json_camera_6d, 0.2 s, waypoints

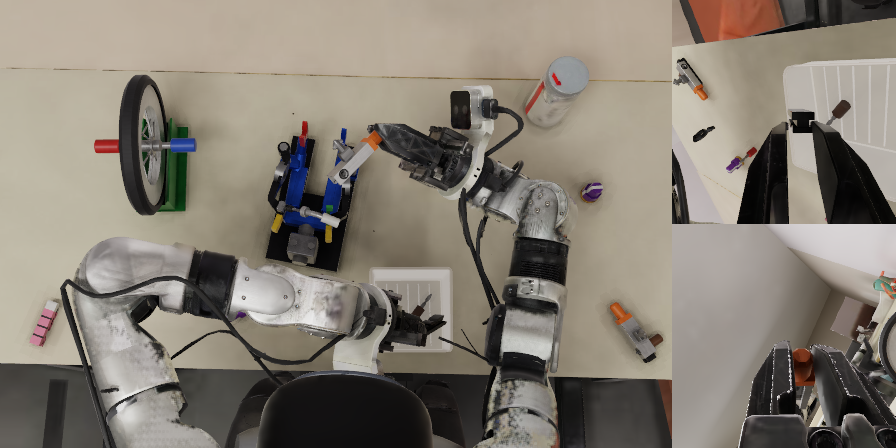R 45 -90 751, -84 -35 -41, -38 -15 91, 12. L 85 120 838, 59 23 77, -79 -5 62, 11. Camera 938, 0 -25 -97
{"right": {"position": [0.045, -0.090, 0.751], "rotation": [0.386, -0.922, 0.006, -0.385, -0.155, 0.910], "gripper": 0.012}, "left": {"position": [0.085, 0.120, 0.838], "rotation": [-0.184, 0.971, -0.150, -0.786, -0.054, 0.616], "gripper": 0.011}}

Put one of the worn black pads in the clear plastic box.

{"right": {"position": [0.045, -0.091, 0.751], "rotation": [0.386, -0.922, 0.006, -0.385, -0.155, 0.910], "gripper": 0.000}, "left": {"position": [0.085, 0.121, 0.851], "rotation": [-0.173, 0.974, -0.147, -0.794, -0.049, 0.606], "gripper": 0.000}}
